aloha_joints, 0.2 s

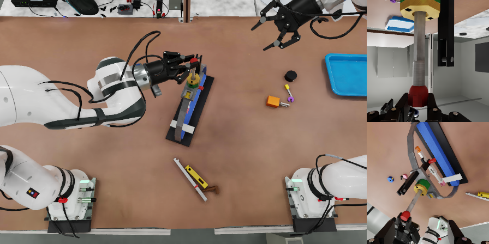R joints 12 -18 5 -119 44 104 54, 413 -214 485, -9 66 -75, -75 -54 -38, 70. L joints -33 -8 -18 -135 -153 147 -24, 391 -1 400, 43 -89 -14, 90 43 0, 26. Camera -88 36 1046, 36 0 -93, -1 -100 0
[-0.576, -0.143, -0.323, -2.364, -2.675, 2.574, -0.415, 0.30, 0.215, -0.312, 0.079, -2.071, 0.771, 1.813, 0.947, 0.80]

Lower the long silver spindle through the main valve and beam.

[-0.569, -0.101, -0.321, -2.366, -2.690, 2.521, -0.379, 0.00, 0.215, -0.312, 0.079, -2.071, 0.771, 1.813, 0.947, 0.80]
